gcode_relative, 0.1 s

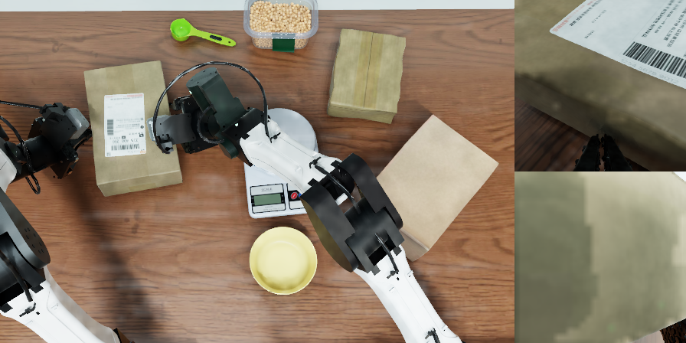R 471 208 40, 36 67 -65, 79 15 60, 54. L 434 376 62, 62 -54 -56, -74 -64 -20, 0. Camera 39 34 921, 35 2 -94, 0 -100 -2

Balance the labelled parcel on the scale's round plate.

T1 G91 G1 X-0.5 Y1.7 Z6.3 A0.3 B-0.2 C0.2 S54.3
T2 G91 G1 X0.1 Y-0.3 Z0.8
